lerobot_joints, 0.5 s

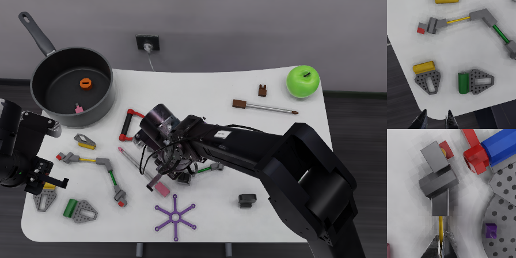R joints 47 127 83 -32 1 -3, 309 21 16, 13 15 -98, 75 -66 0, 3. L joints -8 69 49 -54 1 12, 241 271 153, 21 -6 -98, -33 -94 -1, 15. Camera 19 -13 841, 42 -2 -91, 0 -100 2
{"right_j1.pos": 47.0, "right_j2.pos": 127.5, "right_j3.pos": 82.6, "right_j4.pos": -31.9, "right_j5.pos": 1.0, "right_j6.pos": -2.7, "right_grip.pos": 3, "left_j1.pos": -7.5, "left_j2.pos": 69.4, "left_j3.pos": 48.9, "left_j4.pos": -53.9, "left_j5.pos": 0.8, "left_j6.pos": 12.0, "left_grip.pos": 17}

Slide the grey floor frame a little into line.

{"right_j1.pos": 46.5, "right_j2.pos": 128.2, "right_j3.pos": 83.9, "right_j4.pos": -32.2, "right_j5.pos": 1.2, "right_j6.pos": -2.7, "right_grip.pos": 0, "left_j1.pos": -7.4, "left_j2.pos": 69.6, "left_j3.pos": 48.8, "left_j4.pos": -54.0, "left_j5.pos": 0.1, "left_j6.pos": 12.0, "left_grip.pos": 17}
